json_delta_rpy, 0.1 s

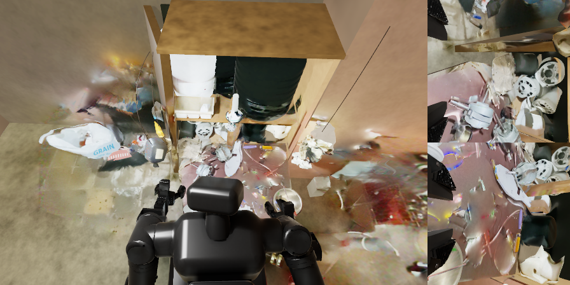R 268 -311 153, 82 14 -56, 18 -98 1, 41. L 376 228 181, 80 -11 -58, -15 -99 -2, 82. Camera -154 16 1389, 55 -1 -83, -3 -100 0

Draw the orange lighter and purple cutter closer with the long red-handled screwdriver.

{"right": {"position": {"x": -1.9, "y": -23.8, "z": -10.0}, "rotation": {"roll": 0.1, "pitch": 0.2, "yaw": 0.3}, "grip": 0.41}}
